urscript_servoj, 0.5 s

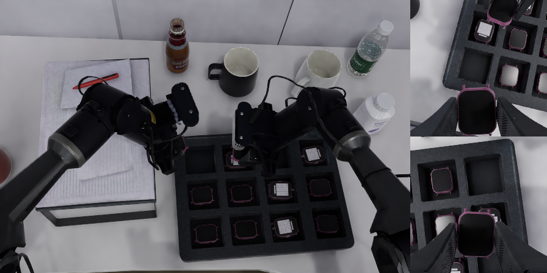R joints 18 99 -78 26 65 -80, 319 -102 130, 0 43 -90, 100 -3 -1, 38. L joints -35 97 -85 -14 62 38, 312 39 172, 15 -39 -91, -94 -34 0, 38. Camera -14 21 933, 41 -5 -91, 1 -100 6
servoj([0.3059, 1.7273, -1.3631, 0.4492, 1.1360, -1.3927]) # right
rq_move(158) # right
servoj([-0.6101, 1.6950, -1.4897, -0.2408, 1.0893, 0.6717]) # left
rq_move(158) # left

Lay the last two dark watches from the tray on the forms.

servoj([0.5191, 1.6936, -1.4713, 0.3977, 1.1200, -1.0631]) # right
rq_move(186) # right
servoj([-0.5097, 1.4471, -1.3294, -0.2167, 1.1148, 0.5546]) # left
rq_move(184) # left
